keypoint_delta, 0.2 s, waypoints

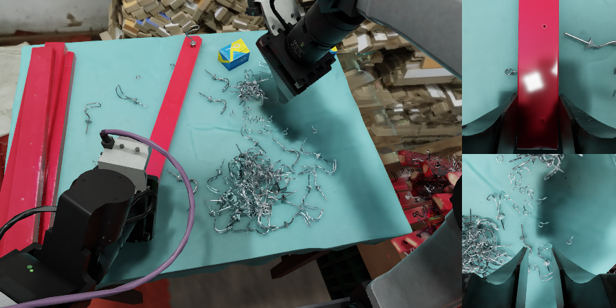R 130 438 345, -23 94 24, 75 1 66, 24. L -114 526 174, 14 62 77, 98 0 -18, 39. Camera 549, 7 89 45, 100 -7 0

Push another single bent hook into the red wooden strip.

R520495486531511456531511469 L500500500496500501504500499
